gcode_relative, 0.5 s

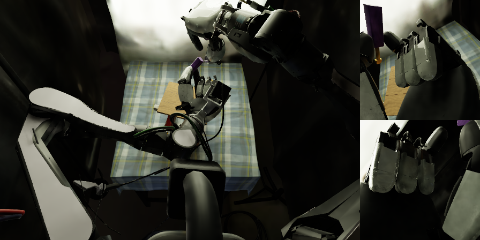R 442 -25 327, -12 42 -90, -82 -55 -15, 20, tips 45 95 66, 46 49 72, 24 75 6, 38 73 -9, 50 73 -26. L 433 3 267, 83 55 14, 50 -60 -63, 14, tips 39 -92 70, 39 -50 72, 23 -73 11, 38 -73 -4, 48 -73 -18. Camera -12 25 755, 50 1 -86, 3 -100 1

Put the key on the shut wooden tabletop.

T1 G91 G1 X0.4 Y7.2 Z-18.6 A0.6 B-0.9 C-0.8 S28.0
T1 M100 (thumb) 0.0 1.0 0.3
T1 M100 (index) 0.1 -1.1 0.4
T2 G91 G1 X0.0 Y0.0 Z0.0 A0.0 B0.0 C0.0 S0.0
